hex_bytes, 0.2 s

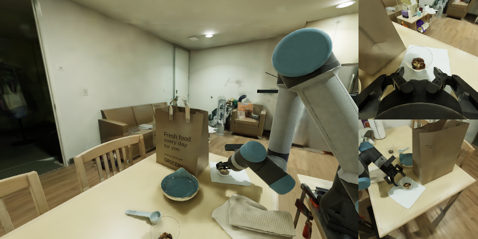R 263 424 661, -2 71 71, 100 0 3, 85. Camera 485, 0 23 97, 100 -1 0

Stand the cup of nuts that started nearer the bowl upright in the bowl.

80080089B800800800000
